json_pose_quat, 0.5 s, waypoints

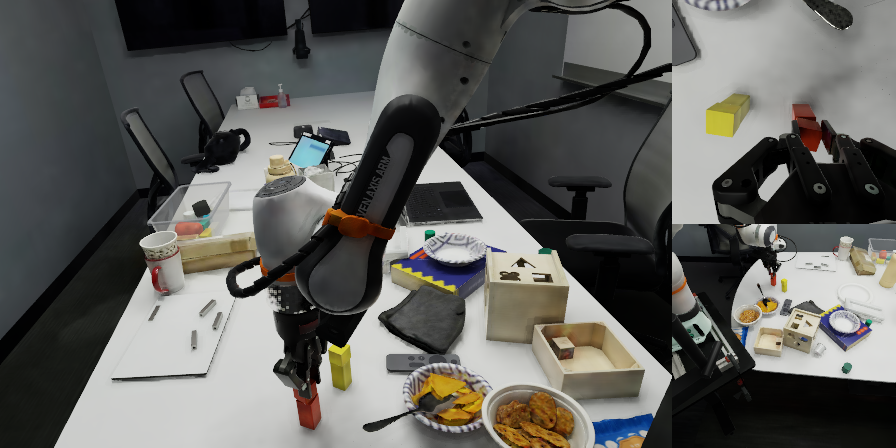R 547 215 90, 0 0 -100, -35 94 0, 31. Camera 86 540 625, 68 -61 -42, -70 -71 -8
{"arm": {"position": [0.547, 0.215, 0.090], "rotation": [0.003, 0.177, -0.984, 0.002], "gripper": 0.031}}

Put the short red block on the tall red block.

{"arm": {"position": [0.544, 0.214, 0.090], "gripper": 0.051}}
